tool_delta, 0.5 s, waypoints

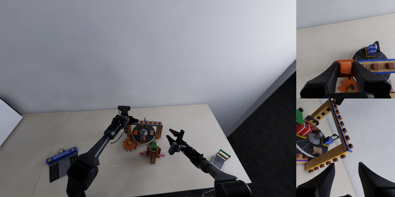R 161 761 407, -57 18 80, 31 -85 41, 45. L -125 737 500, 4 80 60, 100 -1 -6, 31. Camera 971, 2 72 69, 100 -2 0

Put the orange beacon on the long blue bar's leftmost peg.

R500500500500500500500 L493501507500499501488
